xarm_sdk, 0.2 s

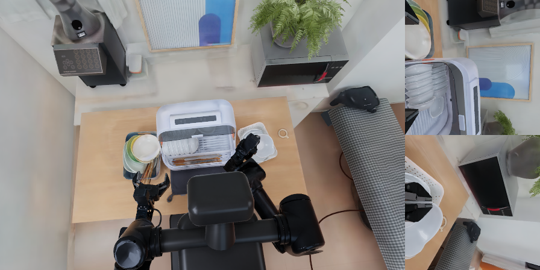R 378 -237 190, 60 -65 -47, -74 -67 -1, 4. L 257 229 279, 95 -16 -26, -16 -99 -1, 107. Camera 44 30 1294, 32 -2 -95, -9 -100 -2
right.set_servo_cartesian([377.8, -237.2, 189.6, -179.1, -62.1, -48.4])
right.set_gripper_position(31)
left.set_servo_cartesian([256.8, 229.2, 278.9, -178.7, -74.9, -10.7])
left.set_gripper_position(850)

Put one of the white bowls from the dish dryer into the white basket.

right.set_servo_cartesian([378.1, -237.5, 183.8, -178.1, -62.5, -49.7])
right.set_gripper_position(0)
